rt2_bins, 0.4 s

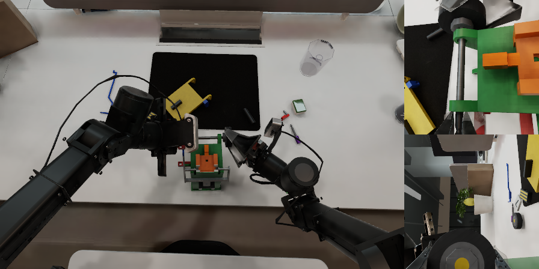R 362 -63 157, 59 81 -2, -2 -1 -100, 50. L 355 44 165, 24 -63 -74, -96 -6 -26, 6. Camera 143 -4 756, 35 1 -94, 4 -100 0

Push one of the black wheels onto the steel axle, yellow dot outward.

0 128 132 128 128 128 128 230 128 126 129 127 128 127 255
